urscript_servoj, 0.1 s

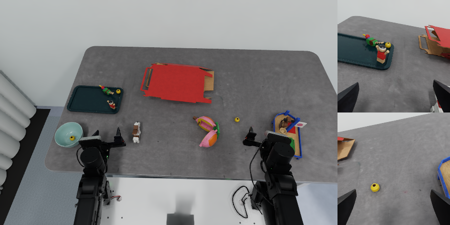R joints -5 15 9 -12 0 11, 245 -324 124, 93 -8 -35, -15 -98 -16, 86. L joints 2 1 0 -11 3 -11, 239 304 109, 97 1 -24, 6 -98 18, 88. Camera -137 34 872, 53 2 -85, 3 -100 -1
servoj([-0.0787, 0.2698, 0.1524, -0.2125, 0.0065, 0.1852]) # right
rq_move(5) # right
servoj([0.0411, 0.0244, -0.0007, -0.1908, 0.0511, -0.1886]) # left
rq_move(0) # left

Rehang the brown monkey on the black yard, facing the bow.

servoj([-0.1466, 0.4606, 0.2823, -0.2703, -0.0274, 0.2917]) # right
rq_move(24) # right
